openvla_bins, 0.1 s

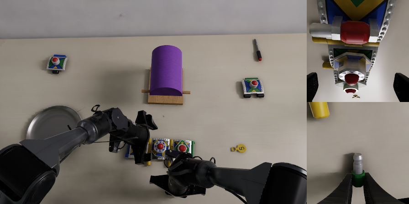R 70 282 809, -1 54 84, 98 18 -11, 14. L -2 131 826, 52 38 76, 3 -90 43, 94. Camera 872, -3 -43 -90

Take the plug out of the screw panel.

128 128 128 128 128 128 0 128 128 128 128 128 128 245
